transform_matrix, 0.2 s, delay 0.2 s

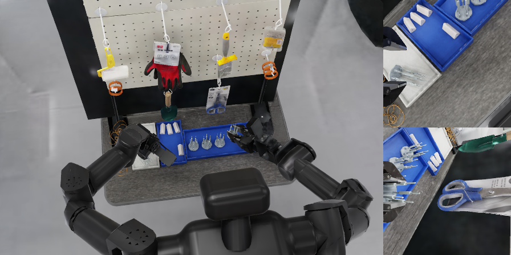R 536 -130 116, 69 55 -46, 63 -78 1, 30. L 511 194 105, 21 -5 -98, -67 72 -18, 48. Camera -262 144 1761, 45 -6 -89, -14 -99 0
right matrix: 0.352 0.630 0.692 0.536 0.298 -0.777 0.555 -0.130 0.887 0.011 -0.461 0.116; gripper: 0.030
left matrix: -0.713 -0.669 0.211 0.511 -0.692 0.721 -0.051 0.194 -0.118 -0.182 -0.976 0.105; gripper: 0.048

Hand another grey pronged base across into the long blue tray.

right matrix: 0.382 0.578 0.721 0.538 0.269 -0.816 0.511 -0.139 0.884 -0.001 -0.467 0.088; gripper: 0.000
left matrix: -0.782 -0.579 0.231 0.515 -0.584 0.810 0.053 0.208 -0.218 -0.093 -0.971 0.090
